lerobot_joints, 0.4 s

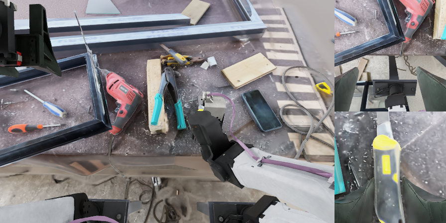R joints 37 82 20 18 33 25, 280 -118 21, 81 -7 -58, -6 -100 4, 39. L joints 12 86 111 -88 6 9, 275 275 316, 46 -1 -89, 2 -100 2, 87. Camera 52 1 570, 46 2 -89, 2 -100 -1
{"right_j1.pos": 36.8, "right_j2.pos": 82.3, "right_j3.pos": 19.8, "right_j4.pos": 18.5, "right_j5.pos": 32.6, "right_j6.pos": 24.9, "right_grip.pos": 44, "left_j1.pos": 11.9, "left_j2.pos": 86.3, "left_j3.pos": 111.0, "left_j4.pos": -88.0, "left_j5.pos": 5.9, "left_j6.pos": 8.8, "left_grip.pos": 100}

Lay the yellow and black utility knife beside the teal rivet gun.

{"right_j1.pos": 37.0, "right_j2.pos": 82.2, "right_j3.pos": 19.4, "right_j4.pos": 19.1, "right_j5.pos": 33.8, "right_j6.pos": 24.8, "right_grip.pos": 40, "left_j1.pos": 11.9, "left_j2.pos": 86.3, "left_j3.pos": 111.0, "left_j4.pos": -88.0, "left_j5.pos": 5.9, "left_j6.pos": 8.8, "left_grip.pos": 100}
